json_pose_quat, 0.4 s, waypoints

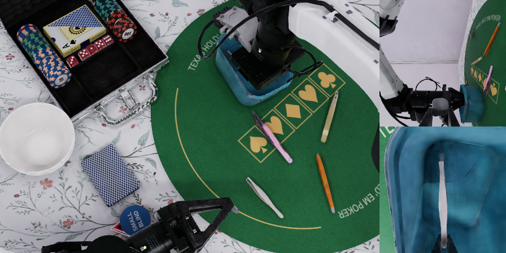R 395 -155 51, -3 2 -100, 61 -79 -4, 6. L 155 -79 137, 50 -87 0, 0 0 -100, 17. Camera -16 6 879, 36 -5 -93, -1 -100 5
{"right": {"position": [0.395, -0.155, 0.051], "rotation": [0.016, -0.947, -0.321, 0.011], "gripper": 0.006}, "left": {"position": [0.155, -0.079, 0.137], "rotation": [0.183, -0.180, 0.682, -0.684], "gripper": 0.017}}

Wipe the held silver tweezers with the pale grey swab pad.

{"right": {"position": [0.397, -0.152, 0.037], "rotation": [0.017, -0.950, -0.313, 0.014], "gripper": 0.021}, "left": {"rotation": [0.183, -0.180, 0.682, -0.685], "gripper": 0.015}}
